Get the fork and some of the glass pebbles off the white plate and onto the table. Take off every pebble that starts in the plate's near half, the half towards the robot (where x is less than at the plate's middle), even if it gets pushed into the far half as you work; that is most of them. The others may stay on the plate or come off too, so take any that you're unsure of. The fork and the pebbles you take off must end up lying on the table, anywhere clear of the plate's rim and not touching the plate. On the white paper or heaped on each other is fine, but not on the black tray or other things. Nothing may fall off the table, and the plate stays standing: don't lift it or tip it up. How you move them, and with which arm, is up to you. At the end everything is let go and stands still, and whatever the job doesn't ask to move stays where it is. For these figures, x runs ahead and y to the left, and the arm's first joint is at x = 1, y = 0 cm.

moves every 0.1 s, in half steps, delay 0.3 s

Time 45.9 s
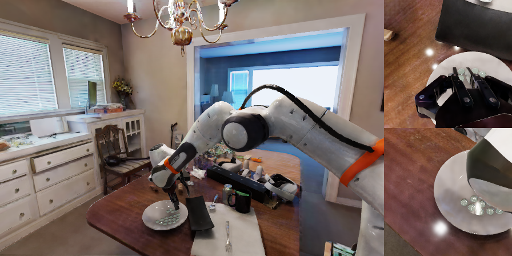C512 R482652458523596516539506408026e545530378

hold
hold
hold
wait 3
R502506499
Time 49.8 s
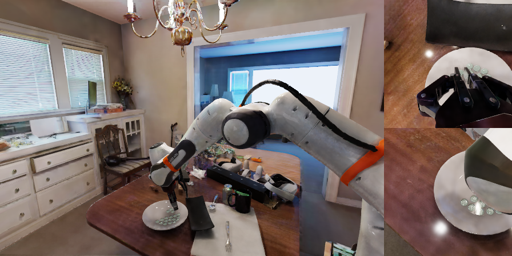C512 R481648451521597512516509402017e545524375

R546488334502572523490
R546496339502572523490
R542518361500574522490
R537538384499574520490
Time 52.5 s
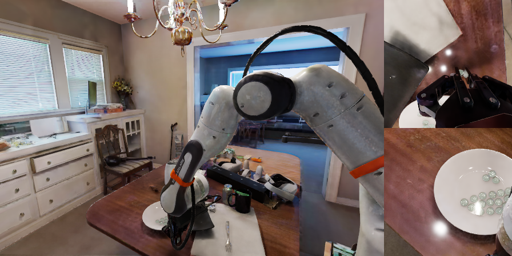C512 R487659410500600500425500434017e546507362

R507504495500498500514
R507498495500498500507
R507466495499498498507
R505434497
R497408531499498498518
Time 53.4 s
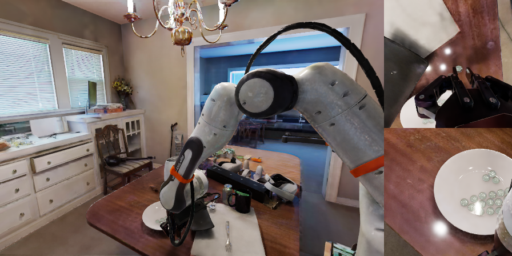C512 R484650414498600501424499435039e548504363

R479486656500492493500
R473508658500492493500
R466522658500492493500
R468540629500492493500
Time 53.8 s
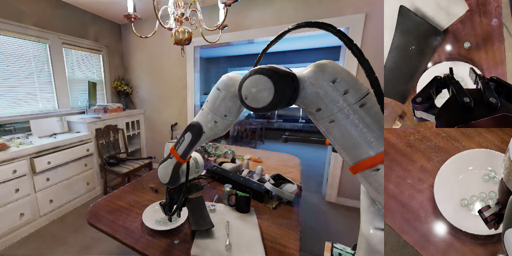C512 R482642431497600500424498436042e550506367

R470552601500492493500
R479550561500492493500
R484542533500492493500
R487520516500492493500
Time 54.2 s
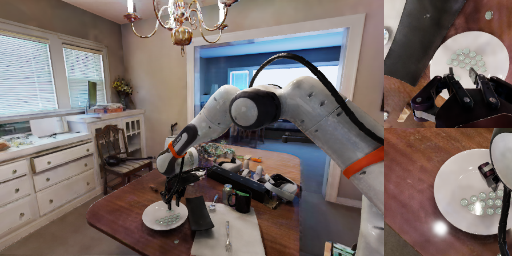C512 R479646450498600499423498436042e549517375

R491502508500492493500
R496490508499492496500
R500486507499492496500
R503486505498492494500
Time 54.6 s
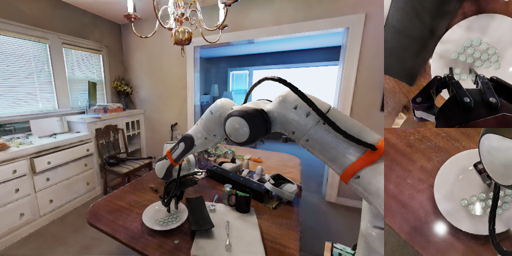C512 R477654454499600499424498435042e547526379

R505488504498492494500
R507488503498494494500
R507490503500494493500
R507490503500494493500
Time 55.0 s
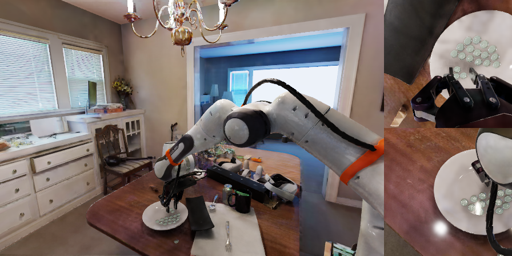C512 R476653454498600499424498435042e547527379

R507490503500494493500
R507490503500494493500
R505490504500494493500
R505490504499494496500
R502492503
R504496502
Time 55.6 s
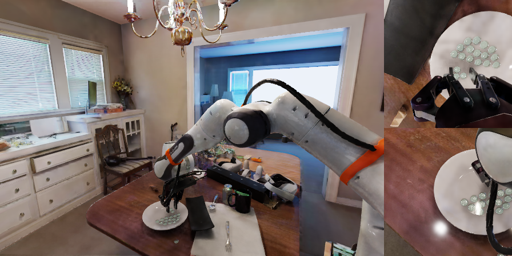C512 R477653454500600499425499434042e547527379

R504496502
R504498502
R504496502
R504496502
R504496502
R505496504
R504496502
R504498502
R504498502
hold
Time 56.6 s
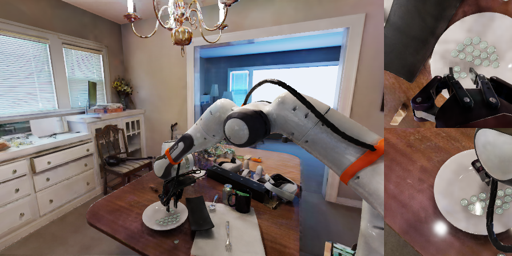C512 R477652454500600499425499434042e547527379

R503506501
R504512499503498501500
R504516499
R503518501
R501518502
R498516504
R498514504
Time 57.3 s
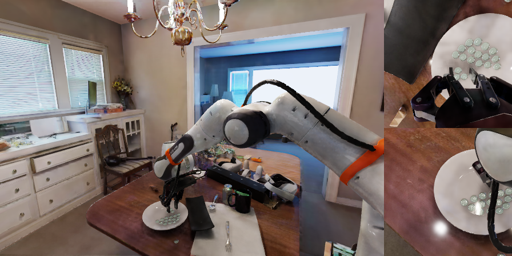C512 R478654454501600498425500433042e547528379

R498512504
R497510502
R498510504
R498510504
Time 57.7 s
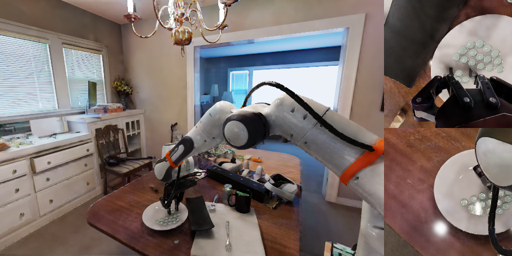C512 R478655453501600498425500433042e546529379

R498510504
R499510503
R499510503
R501510502
R503510501
R504510502
R504508502
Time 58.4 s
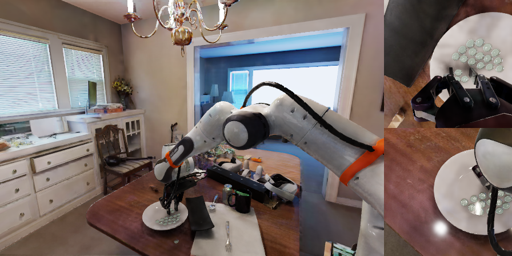C512 R477655454501600499426500433042e546529379

R504508502
R504508502
R504508502
R504508502
R504508499
R506508501
R506508498
R507508500
R507506500500500500460
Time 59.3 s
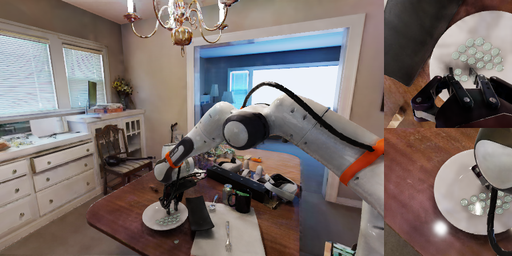C512 R477656454500600500426500433042e546529379

R507502500500500500460
R506502498500500500462
R505502497500500500472
R504502495500500500482
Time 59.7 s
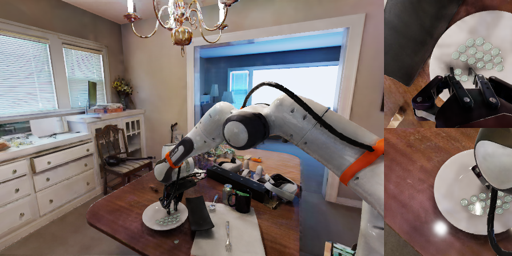C512 R477656454500600500426500433028e546529379

R503502493500500500483
R503482493500506500483
R502460492500510500490
R502438454500530500490
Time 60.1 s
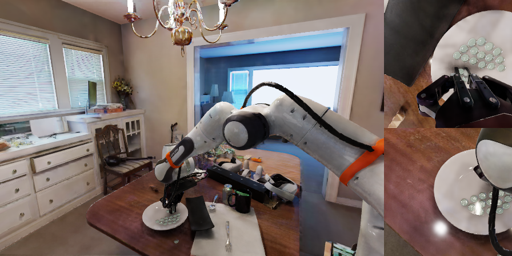C512 R477656454500600500426500433018e546528379

R502416418500548500490
R503418374500560500490
R507426345499566498490
R514442330499570498490
R521456330500572500490
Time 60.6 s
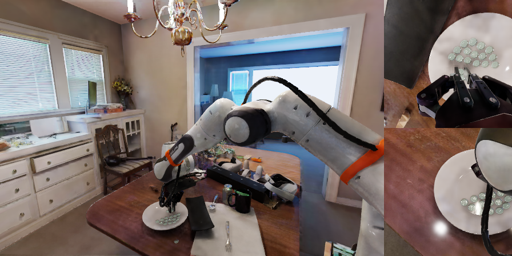C512 R476651449500600500416500446018e546523375

R524470335500574500490
R528480340498574501490
R526504365498576501490
R523524389499576503490
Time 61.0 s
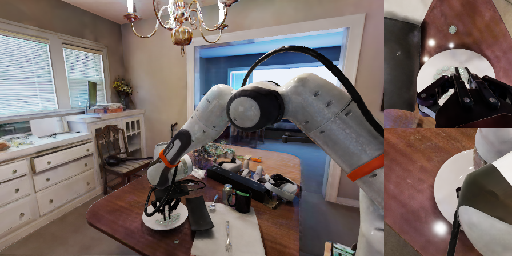C512 R474647425501600501403501474018e544511363

R520536435499574503490
R517542469501572502490
R511534495501554502490
R505526507501536502490
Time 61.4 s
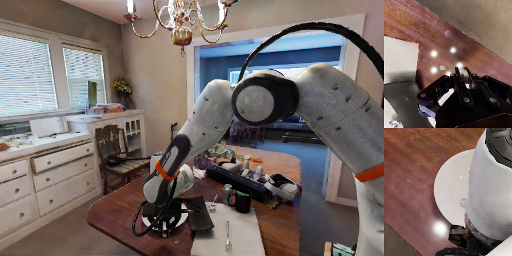C512 R475652405501600500400501508018e542507354

R498514508501522502490
R493506507502514503490
R488500508502512503490
R489502505499510503490
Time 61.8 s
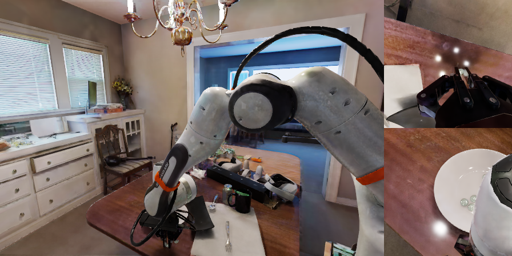C512 R478659404502600500403502526018e540510352

R491506504499510503490
R491508504499508503490
R491508504501508502490
R491508504501508502490
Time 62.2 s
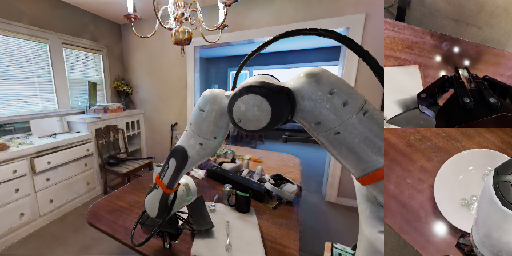C512 R478659404501600500404501527018e539510352

R491508504501508502490
R492508503501508502490
R492508503501508502490
R492508503499508503490
R492508503498508501490
R492508503498508501490
R492502503498508501514
R492496503498508501507
R492466503500508500507
R492434503502508499500
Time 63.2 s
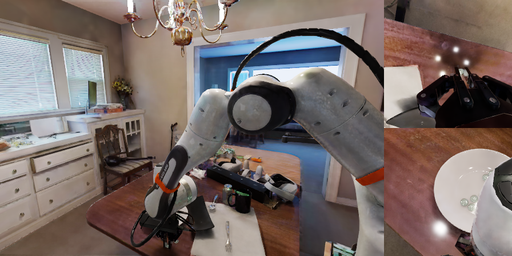C512 R478659405501600500404501527018e539510352

R498408536505508497526
R504388563505508494526
R517402598508508490522
R522426623508508490512
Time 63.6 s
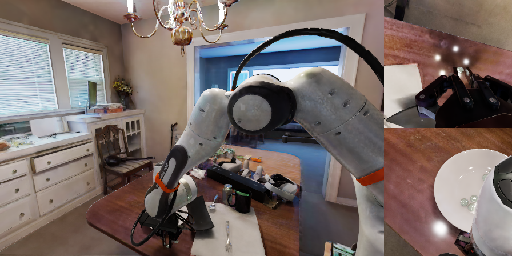C512 R477656407500600502404500528027e540509352

R525456638509506489500
R523478645509506489500
R519496650508504487500
R516506652508502487500
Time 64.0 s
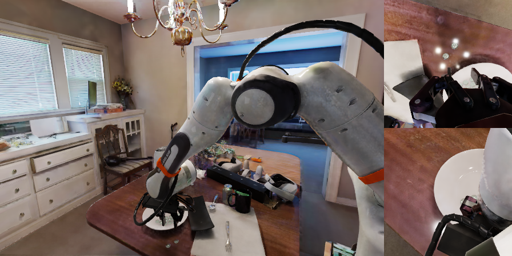C512 R480645423504600508404501529050e542507353

R507522626508500487500
R502534601509500489500
R492536559508500490500
R487530531506500491500
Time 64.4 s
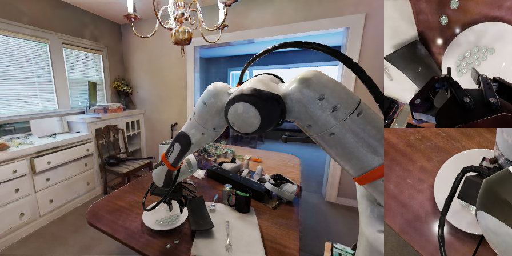C512 R485645444509599513405504531050e541513360

R483512514504500492500
R484496509504502495500
R487484506502504496500
R490480507502506496500
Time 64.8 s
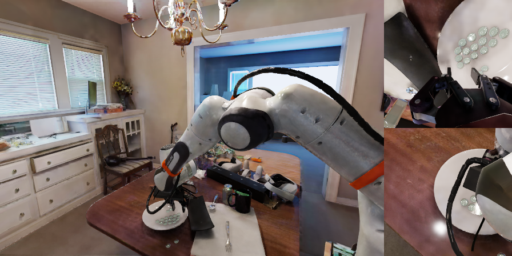C512 R485653450512598516405507529050e539521364

R493480505501506497500
R495480503501506497500
R497482502501506497500
R497482502501506497500
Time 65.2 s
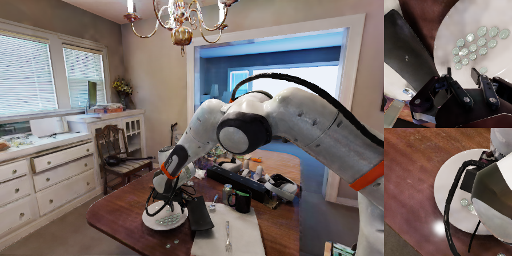C512 R484653451512598517404506529050e538523364

R496482501501506497500
R496482501501506497500
R496482501501506497500
R496482501501506497500
R496482501501506497500
R496484501
R494488499
R497494499
hold
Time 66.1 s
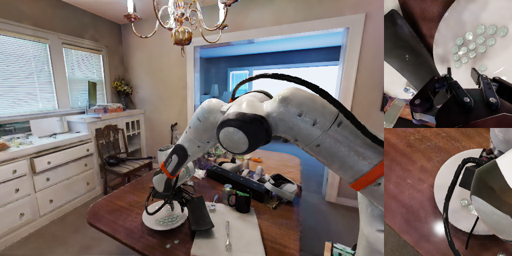C512 R484651452513598517405507531050e538523363

hold
hold
hold
hold
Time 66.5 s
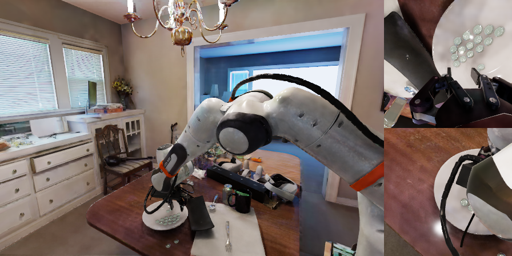C512 R484651452513598517405508531050e538523363

hold
R498508497
R497516495
R497522495
R496524498
R494522499
R494518502
R494516499
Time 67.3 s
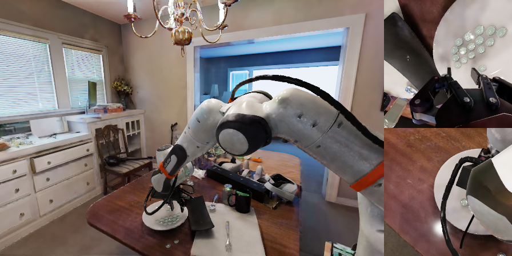C512 R484652451514598516405508532050e537524363

R494514499
R494512499
R494512499
R494512499
